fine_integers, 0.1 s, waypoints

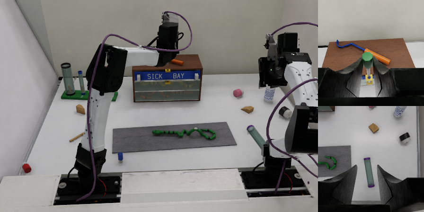R 241 -322 239, 81 1 -59, 1 -100 -1, 39. L 502 13 289, 100 -7 -7, -7 -100 0, 18. Camera -765 120 822, 83 -5 -55, -5 -100 0
24103,-32246,23923,-27914,-45,-14225,3892,50232,1256,28942,22578,-799,21132,1777

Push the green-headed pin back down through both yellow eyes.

24107,-32258,23920,-27933,-41,-14216,3982,50378,1079,26336,22819,-941,21005,0
